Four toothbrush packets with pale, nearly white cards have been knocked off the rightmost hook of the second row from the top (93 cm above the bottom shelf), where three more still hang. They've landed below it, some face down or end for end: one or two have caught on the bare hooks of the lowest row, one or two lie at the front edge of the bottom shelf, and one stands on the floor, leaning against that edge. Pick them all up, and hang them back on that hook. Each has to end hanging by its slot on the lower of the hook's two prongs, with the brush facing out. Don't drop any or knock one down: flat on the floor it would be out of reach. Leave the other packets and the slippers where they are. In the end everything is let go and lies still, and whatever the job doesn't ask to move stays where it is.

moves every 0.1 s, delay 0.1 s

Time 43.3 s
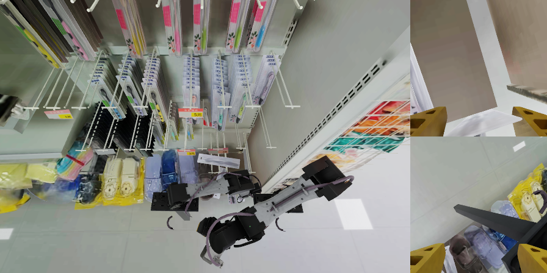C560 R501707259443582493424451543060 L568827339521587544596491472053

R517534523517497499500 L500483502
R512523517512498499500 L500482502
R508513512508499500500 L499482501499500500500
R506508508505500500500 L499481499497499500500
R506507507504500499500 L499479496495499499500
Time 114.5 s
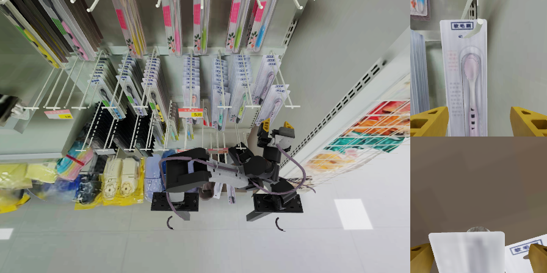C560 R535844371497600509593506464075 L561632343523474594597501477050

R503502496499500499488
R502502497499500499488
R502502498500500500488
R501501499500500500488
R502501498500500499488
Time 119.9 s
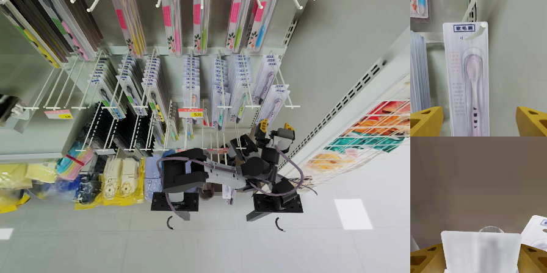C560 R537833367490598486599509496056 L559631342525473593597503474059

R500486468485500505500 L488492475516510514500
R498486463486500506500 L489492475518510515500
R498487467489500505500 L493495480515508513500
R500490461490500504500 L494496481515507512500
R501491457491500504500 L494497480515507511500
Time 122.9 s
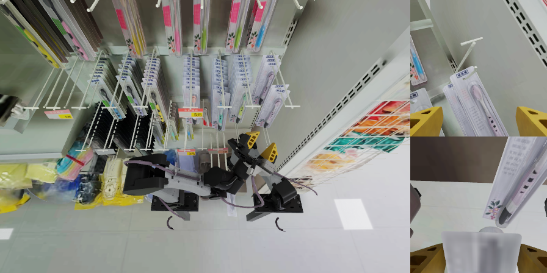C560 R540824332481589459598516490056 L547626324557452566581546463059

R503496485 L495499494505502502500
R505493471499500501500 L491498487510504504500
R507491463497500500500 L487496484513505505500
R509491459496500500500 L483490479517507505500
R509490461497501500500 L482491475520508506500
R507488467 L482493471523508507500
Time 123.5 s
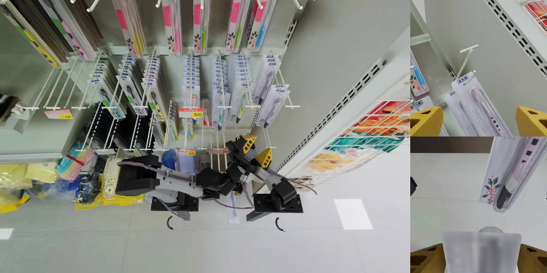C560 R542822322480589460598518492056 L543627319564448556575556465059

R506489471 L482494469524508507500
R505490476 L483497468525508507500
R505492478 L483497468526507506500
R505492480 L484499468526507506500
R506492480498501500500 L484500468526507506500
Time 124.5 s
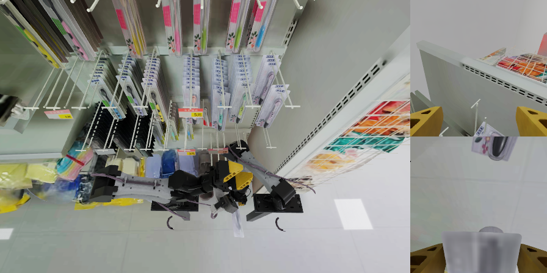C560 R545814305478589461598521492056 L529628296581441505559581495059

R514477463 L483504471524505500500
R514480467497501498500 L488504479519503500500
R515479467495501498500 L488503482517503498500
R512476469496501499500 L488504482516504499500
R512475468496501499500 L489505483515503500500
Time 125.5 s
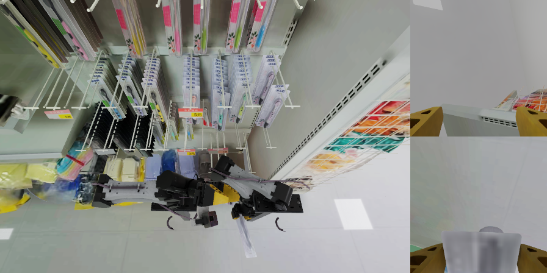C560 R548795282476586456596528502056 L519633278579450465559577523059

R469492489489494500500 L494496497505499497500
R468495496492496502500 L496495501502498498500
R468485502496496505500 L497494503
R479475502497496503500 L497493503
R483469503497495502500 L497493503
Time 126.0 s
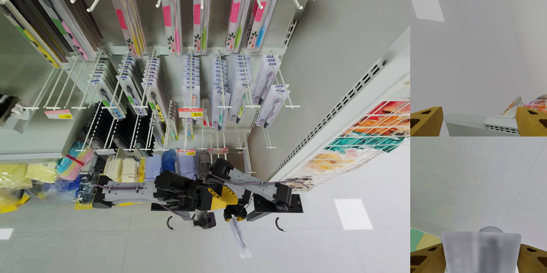C560 R537790280478581446596529505056 L518634276578452461560575528059

R490464504499495503500 L497492503
R497461504501496503500 L497493503
R503459504501496502500 L498493503
R504473503501497501500 L498493503
R502474506502498502500 L499495502
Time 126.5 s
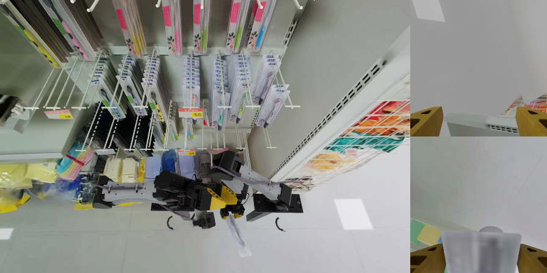C560 R531773281478580445594533510056 L517633276578451461561574528059

R505470507503498501500 L500497502
R506463508504498502500 L500499502
R498463512505498504500
R495464514506498504500
R495468514506499503500
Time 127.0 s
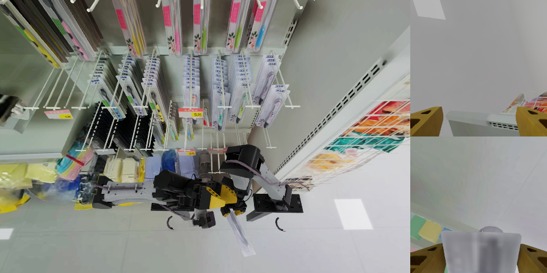C560 R531758283476581446593535512056 L517632277578450462561574528059

R494467514506499503500
R496467513506499502500
R495467514506499503500
R495466514506499504500
R495465514506499503500
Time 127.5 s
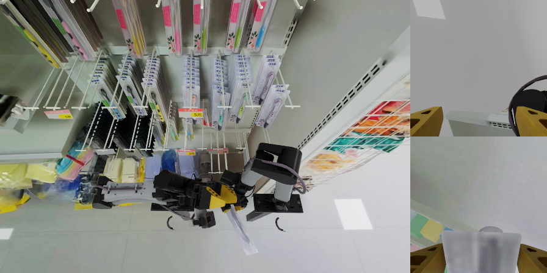C560 R529741286474583450591538515056 L517632277578450463561574528059

R491462515507499505500
R488460516508499506500
R488459516508500506500
R490459516508500506500
R491471515507500505500
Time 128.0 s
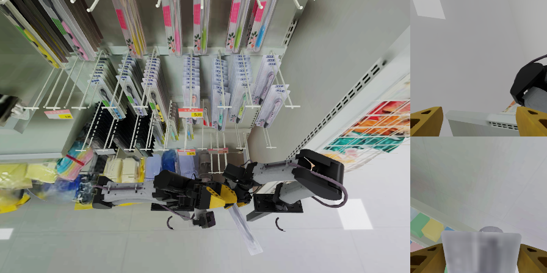C560 R529724288471584454590541518056 L517632277578450463561574528059

R492470515507501505500
R495466513507501504500
R494457514509501505500
R491467514508501505500
R493467513508502505500
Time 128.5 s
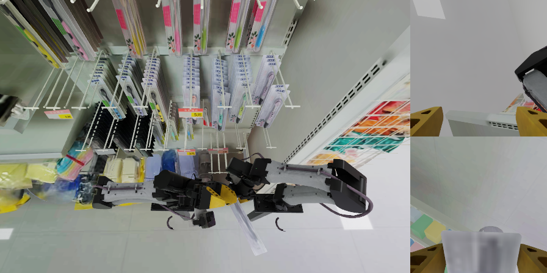C560 R529710290465585460587545520056 L517632277578450463561574528059

R498465511507502504500
R497457512509503506500
R494465513508503505500
R496466512507504504500
R500464511507504503500
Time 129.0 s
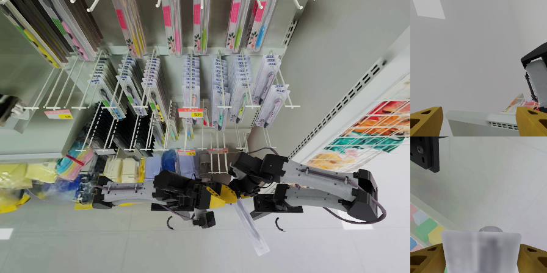C560 R529696291458585467584550523056 L517632277578450463561574528059

R500456512508505506500
R497465511507504506500
R498466511507504505500
R502463510507505504500
R502455511508505506500
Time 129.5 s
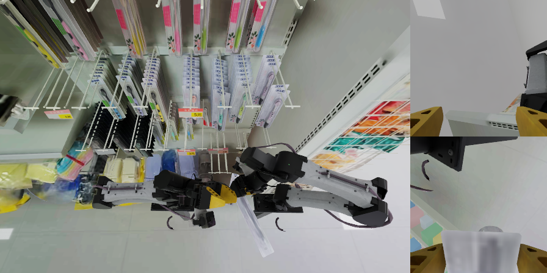C560 R530682292451583474580555524056 L517632277578450463561574528059

R500466511506505504500
R500465511507505505500
R501463511507506504500
R502455512508506506500
R500465511507505505500
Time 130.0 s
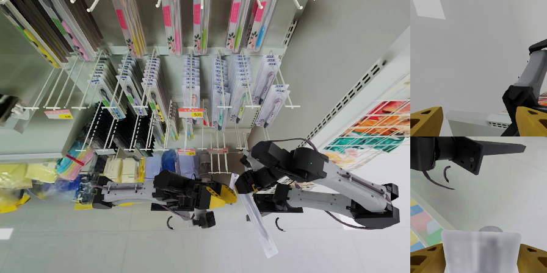C560 R532667293442580482575561525056 L517632277578450462561574528059

R500466511507506505500
R500464511507507504500
R500455512508507507500
R499466510506506505500
R497468510506506504500
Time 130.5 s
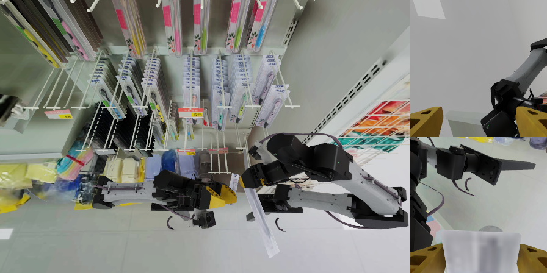C560 R533651295433573491570567526056 L517632277578450462561574528059

R495465511506506504500
R492457513507507506500
R493470512505506503500
R491472513505507502500
R488468514505508503500
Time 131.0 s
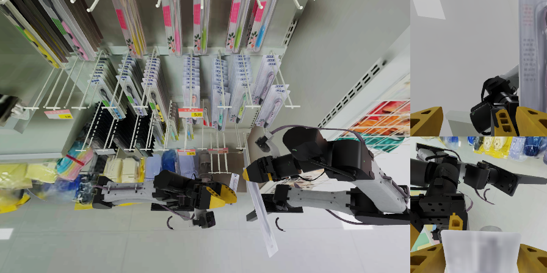C560 R532637297425566498563572528056 L517632277578450462561574528059

R485462515506508505500
R489475514505507503500
R488479514504507503500
R487478513504507503500
R485475513504507504500
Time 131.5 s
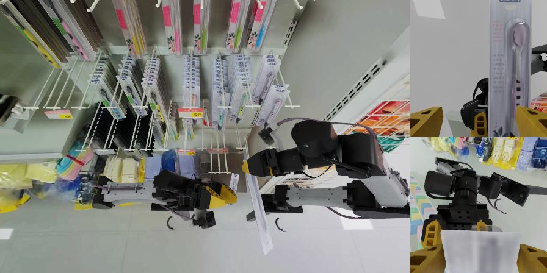C560 R529626298421561505559575528056 L517632277578450462561574528059

R486478513504507503500
R489485512503506502500
R489487512503506501500
R490488511503505501500
R489488510503505502500
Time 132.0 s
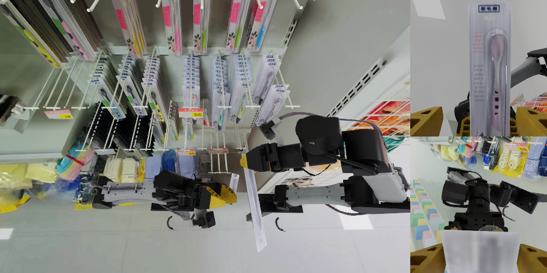C560 R527619300418557509557577528056 L517632277578450462561574528059

R489489510503505502500
R490488510503505502500
R490488510503505501500
R490489510503504501500
R491492509503504500500
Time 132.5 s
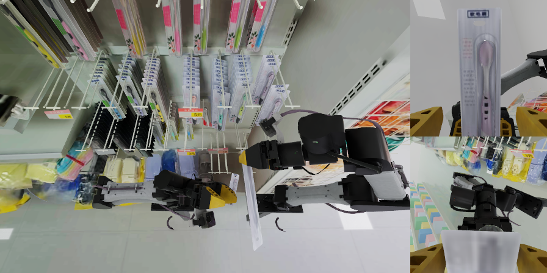C560 R525616301417554511555579528056 L517632277578450462561574528059

R492495508502503500500
R493496508502503500500
R493496508502503500500
R493496508502503500500
R494497507502503499500
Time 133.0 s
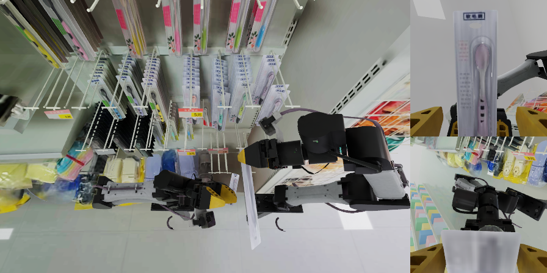C560 R524615301416553512555579528056 L517632277578450462561574528059

R497498505
R499499503
hold
hold
hold
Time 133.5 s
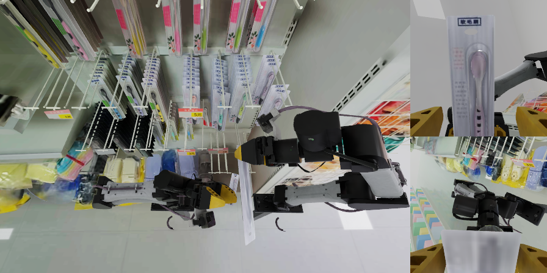C560 R523614303417554516556578528056 L517632277578450462561574528059

hold
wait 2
L504497499500501500490
L508494498500501500490
L513492497500501500485
L515493495500501501490
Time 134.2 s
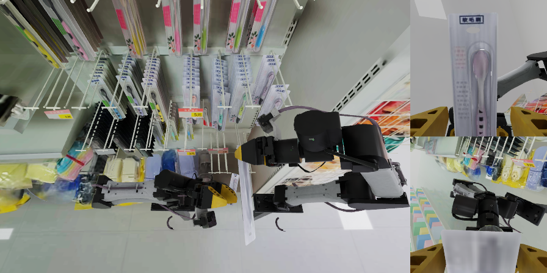C560 R523614303417554516556578528056 L518631277578449462562574528048

L516492495500501501495
L515491495
L515490495
L515491495
L513492497500497499500
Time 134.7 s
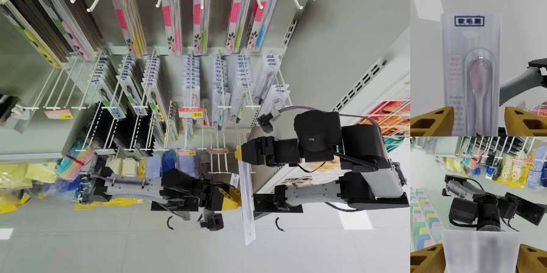C560 R523614303417554516556578528056 L524628274577451459561575526040

L510494499500497498500
L506497500500497499500
L504498500
L502498501
L502499501
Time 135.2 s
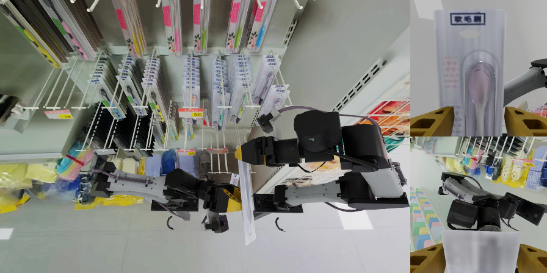C560 R523614303417554516556578528056 L526626273577450460562574527040

L503500501
L503500500
L502501500500499500490
L502501500500499500490
L501500500500499500481
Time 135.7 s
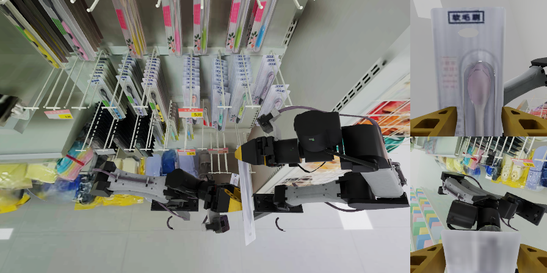C560 R523614303417554516556578528056 L527625273577450461561574527033

L500500500500500500481
L500500500500500499484
L500500500500500500487
L500500500500500500492
L499500500500500500492
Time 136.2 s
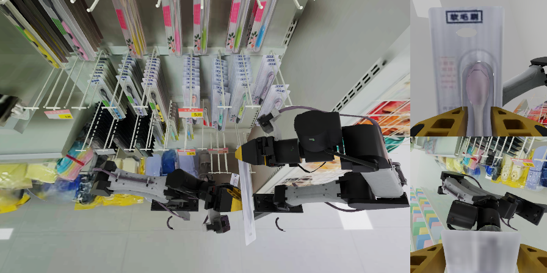C560 R523614303417554516556578528056 L527626273578450461561574528017

L499500500500500500492
hold
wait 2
R500500500500500500524
R500500500500500501524
R510494499500500500514
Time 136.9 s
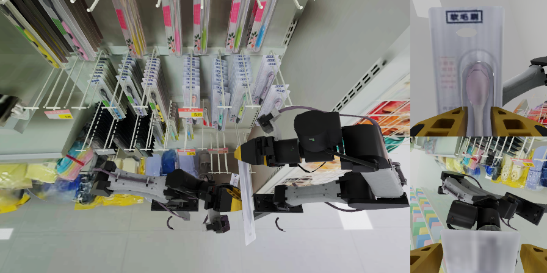C560 R523614303417554516556578528071 L527625273578450461561574528017

R519488497
R522484492499498499500 L503504503497499501490
R519484488499495499500 L506507506495497502490
R506493480497491497494 L512515513489494505490
R494502472496487496494 L519526519484492509490
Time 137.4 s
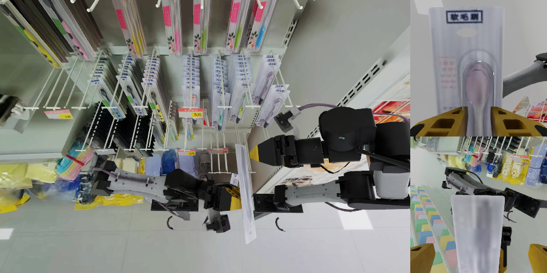C560 R532608299416553513555579529077 L527624274577448464562573527017

R487509468494485493488 L524535525480490512490
R486512468494487491488 L526537528478488513490
R486512466494487491492 L524535529477487513490
R487512466494488492500 L522533530476487512490
R489513466495489491500 L520531531475487511490
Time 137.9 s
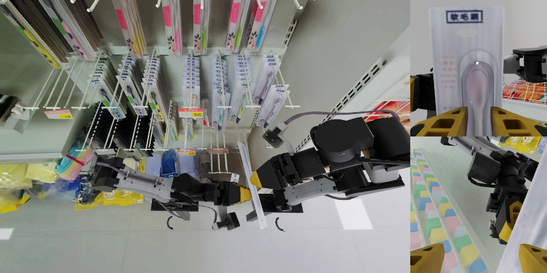C560 R529610284420559487552577536062 L535632282586450487551584517017

R491515464496489491500 L518530531475487511490
R491518463496489490500 L517529530475487510490
R491520463497490490500 L515524529475487508490
R492517475499494492500 L510517522481491505490
R492521474499494491500 L507510521480492503490
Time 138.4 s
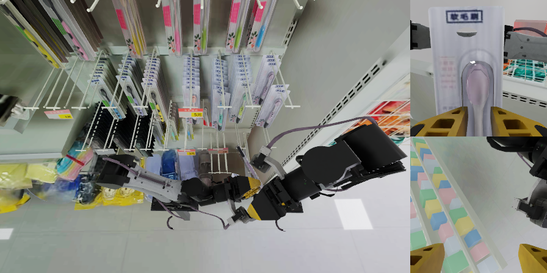C560 R527614268431565468552575542061 L542642293592463515537593501017

R493524470499493490500 L507504521479492501490
R494522474500494491500 L507502517482493501490
R495525474500493491500 L507500517482494500490
R497526474500493491500 L506499517482494500490
R499527474500493491500 L506498515482495499490
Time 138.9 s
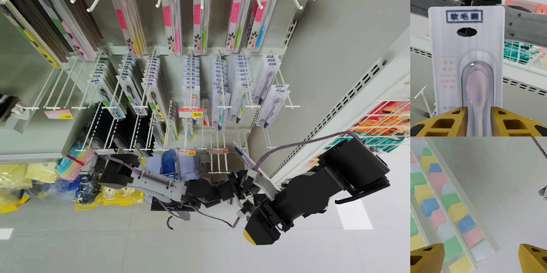C560 R526620258441571461554570546061 L545645299591473532533593486017

R499520482500495493500 L503497511486496498490
R499518486500496494500 L502496510488497497490
R499519487501497494500 L502497509489497498490
R500520487501496494500 L502496509490498498490
R500519489501497494500 L502496509491498497490
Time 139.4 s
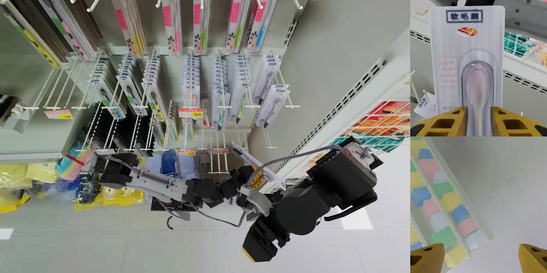C560 R526626251449574456555567549061 L546645303589479540533591475017

R499517491501497495500 L501495508491498497490
R499516491501498495500 L502496507492498497490
R499516491502498496500 L501496507493499497490
R499516491502498496500 L502496507493499498490
R499516493502498496500 L502496506494499498490
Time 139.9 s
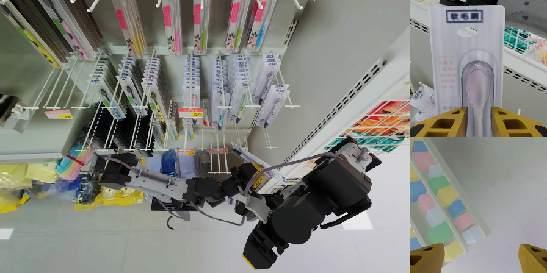C560 R527629248453575454555566551061 L547644305588482544534589469017

R498513495502499496500 L501494504495499497490
R498512497502499497500 L500495503496500497490
R497510497501499497500 L501497503497500498490
R497510498501499497500 L501498502
R497510498 L501497502
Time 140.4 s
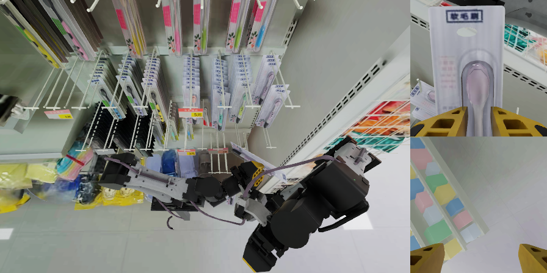C560 R528630247455576454556565552061 L547644306587483546535587467017

R496510499 L501497501
R497508499 L501498501
R498505500
R498502500
hold
